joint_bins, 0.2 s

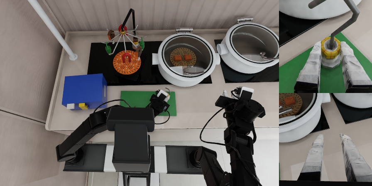R joints -21 55 -36 -1 6 0, 262 -404 241, 87 -24 -42, -26 -96 0, 28. L joints -66 136 -73 -43 29 -6, 310 -159 67, 74 -55 -38, -59 -81 0, 27. Camera 9 -31 844, 37 2 -93, 3 -100 -1

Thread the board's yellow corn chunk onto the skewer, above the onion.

128 128 128 128 128 128 70 128 128 128 129 128 128 47
